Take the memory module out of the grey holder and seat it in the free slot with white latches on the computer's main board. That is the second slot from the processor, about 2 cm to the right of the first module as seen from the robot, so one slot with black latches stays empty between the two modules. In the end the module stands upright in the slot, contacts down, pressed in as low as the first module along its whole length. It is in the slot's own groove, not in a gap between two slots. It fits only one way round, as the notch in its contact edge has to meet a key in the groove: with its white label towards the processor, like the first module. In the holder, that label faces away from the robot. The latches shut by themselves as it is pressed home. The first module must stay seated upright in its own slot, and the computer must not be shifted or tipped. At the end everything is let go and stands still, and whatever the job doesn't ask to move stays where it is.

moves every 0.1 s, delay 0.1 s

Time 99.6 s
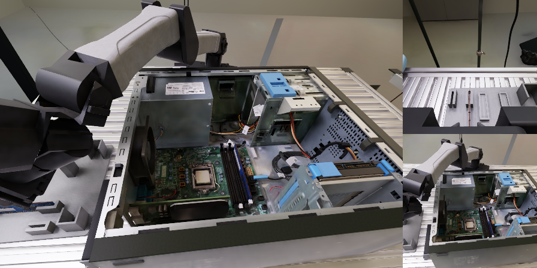C546 R419581287412545489490504599025

R501523499
R501522499
R501512497
R500506495
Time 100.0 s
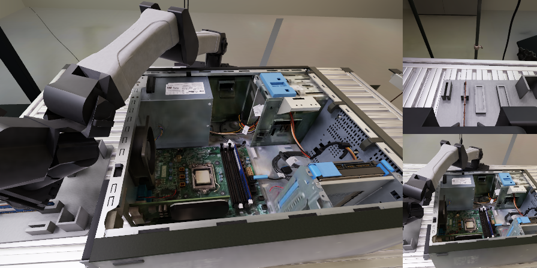C546 R420586288412547491490500599025

R500507496
R500507497
R500507497
R501506498
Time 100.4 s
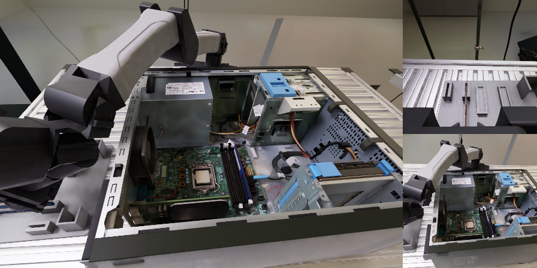C546 R420587288412547491490501599025

R501503497
R501502498
R501500498
R501501499
